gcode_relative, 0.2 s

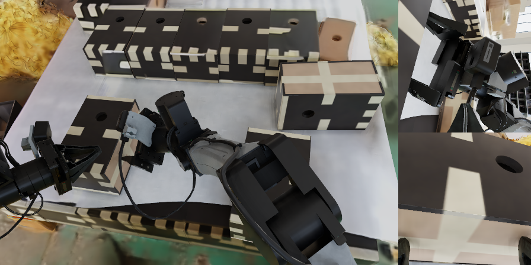R 404 320 77, 8 92 -38, 97 2 26, 89. L 313 336 172, 75 -60 -28, 13 -28 95, 0. Camera 59 3 659, 55 22 -81, 22 -97 -11

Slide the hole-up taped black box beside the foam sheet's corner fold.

T1 G91 G1 X0.8 Y19.0 Z-0.7 A1.7 B-0.6 C0.2 S90.0
T2 G91 G1 X-11.2 Y-10.8 Z-3.2 A0.7 B0.6 C-1.4 S0.3
